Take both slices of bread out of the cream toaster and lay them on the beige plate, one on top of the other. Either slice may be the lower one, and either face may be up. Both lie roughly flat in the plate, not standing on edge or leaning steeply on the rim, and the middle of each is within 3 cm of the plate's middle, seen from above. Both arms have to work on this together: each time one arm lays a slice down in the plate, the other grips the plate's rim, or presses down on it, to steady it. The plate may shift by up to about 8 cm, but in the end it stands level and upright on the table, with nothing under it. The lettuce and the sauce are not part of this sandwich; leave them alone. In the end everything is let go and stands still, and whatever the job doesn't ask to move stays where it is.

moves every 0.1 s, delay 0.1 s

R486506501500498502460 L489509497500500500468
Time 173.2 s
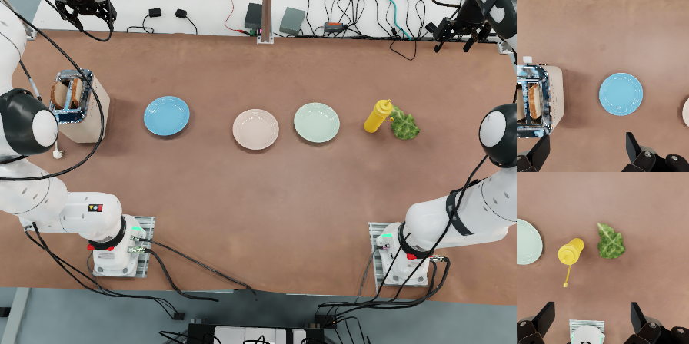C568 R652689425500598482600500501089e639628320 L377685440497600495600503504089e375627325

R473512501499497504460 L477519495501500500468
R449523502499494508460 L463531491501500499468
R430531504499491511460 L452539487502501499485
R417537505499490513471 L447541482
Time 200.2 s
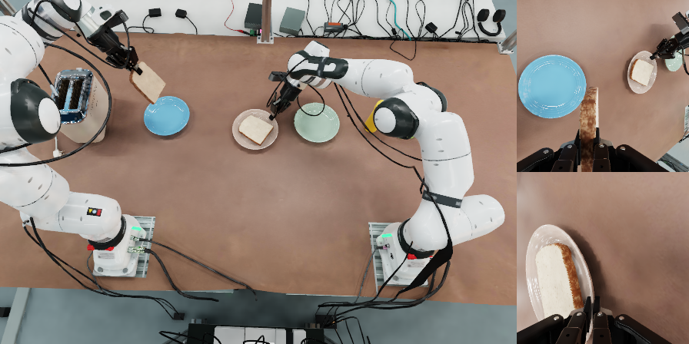C568 R517791427451577459559564549006e607681366 L404723430549584476582446480016e374630333

L586535515496508484490
L586535518497507484490
L587535519497507484490
L587536519497507485490
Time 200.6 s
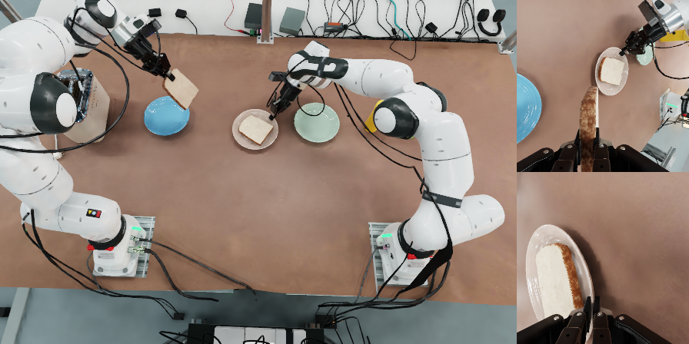C568 R517791427451577459559564549006e607681366 L431731430560573467569432476016e379636343

L587538517497507485490
L586542514496507485490
L585546510496507484490
L581554502497506486490
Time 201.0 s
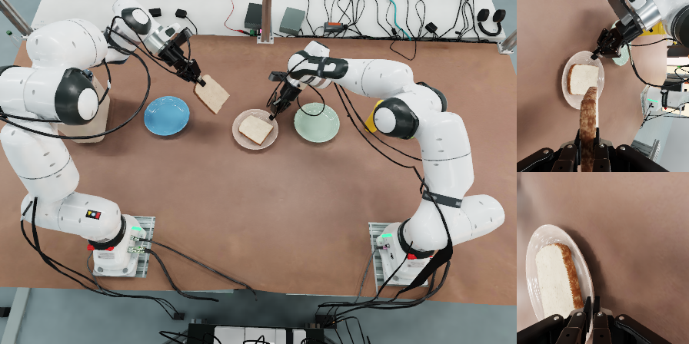C568 R517791427451577459559564549006e607681366 L457740430567561457555421473016e385645355

L577559496497504488490
L567562488498503490490
L559562483498502491490
L549557483498501493490
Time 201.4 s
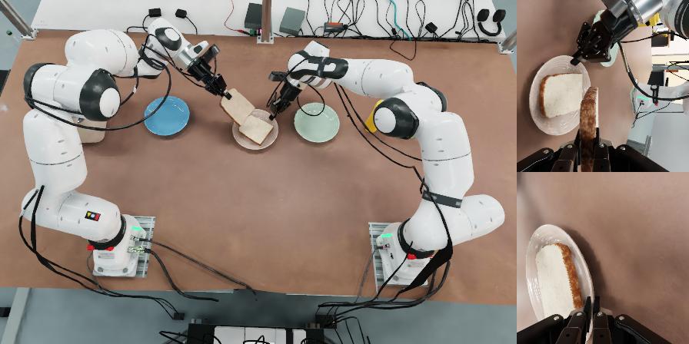C568 R517791427451577459559564549006e607681366 L479756423570552450543414472016e392655364

L542552485498500494490
L534545489499499496490
L529540493500498497490
L522532497500497498490
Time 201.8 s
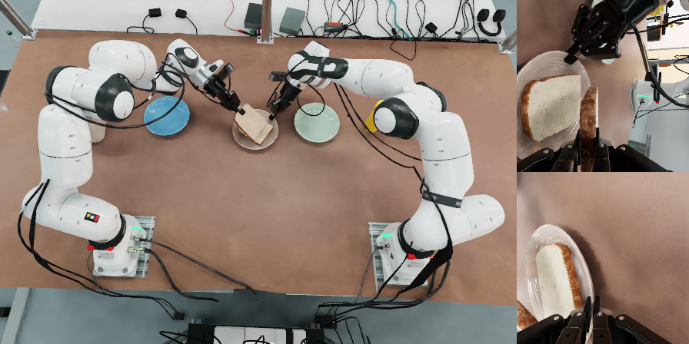C568 R517791427451577459559564549006e607681366 L489769417571548448539412472016e397663368

L517526499500497499490
L511518502500496500490
L507513504500496500490
L505510505500497500490
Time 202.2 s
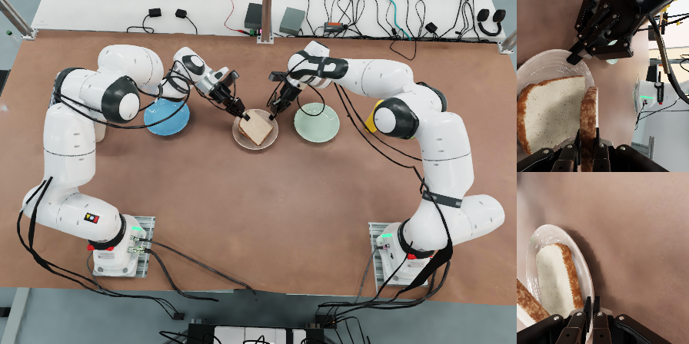C568 R517791427451577459559564549006e607681366 L492773415571547448538412473016e398666369

L505509505500497499490
L505509505500497499490
L504509504500497500490
L504508503
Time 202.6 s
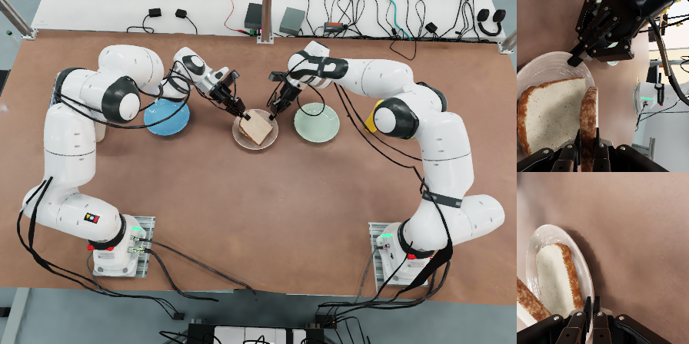C568 R517791427451577459559564549006e607681366 L493774416572547449539412473016e399666369

L503506502
L502502502
hold
L499498501
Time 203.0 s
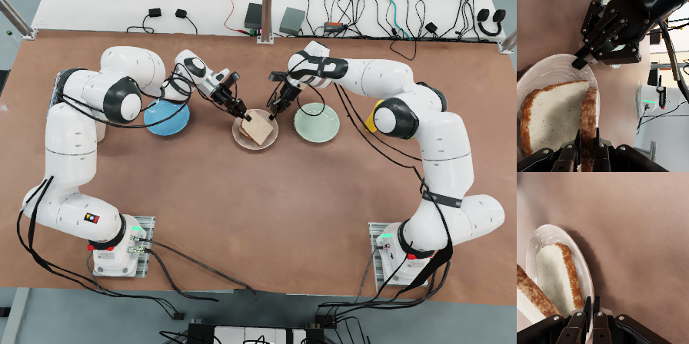C568 R517791427451577459559564549006e607681366 L494776416572547450539412473016e399667370

L499498501
L498499500
L498499500
hold
hold
